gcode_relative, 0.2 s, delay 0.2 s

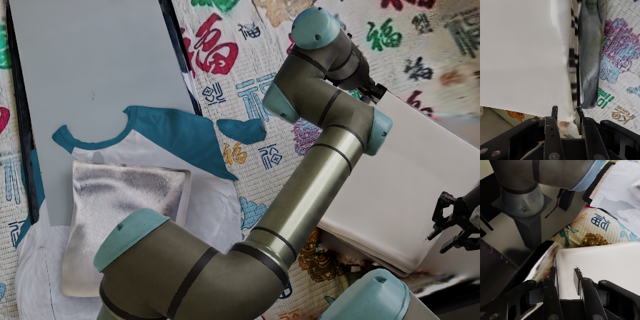R 253 -430 207, -14 47 -87, 85 51 14, 29. L 588 -408 237, -7 -50 -86, 85 43 -32, 29. Camera 91 35 1300, 37 -11 -92, -29 -96 0

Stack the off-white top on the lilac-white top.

T1 G91 G1 X-0.7 Y3.0 Z-5.1 A0.0 B0.0 C0.0 S29.8
T2 G91 G1 X-0.2 Y-2.8 Z-5.4 A-0.1 B0.1 C0.1 S29.6
